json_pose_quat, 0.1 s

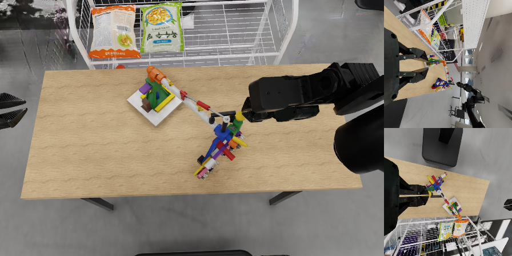R 433 -121 268, 25 43 -87, 94 10 32, 0. L 475 401 240, 34 -91 -23, -94 -35 0, 18. Camera 157 10 846, 38 -2 -92, -3 -100 0
{"right": {"position": [0.433, -0.121, 0.268], "rotation": [0.044, -0.622, -0.740, -0.252], "gripper": 0.000}, "left": {"position": [0.475, 0.401, 0.240], "rotation": [0.357, 0.643, -0.447, 0.510], "gripper": 0.018}}

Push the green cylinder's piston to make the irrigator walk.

{"right": {"position": [0.436, -0.125, 0.266], "rotation": [0.045, -0.622, -0.740, -0.252]}, "left": {"position": [0.475, 0.401, 0.239]}}
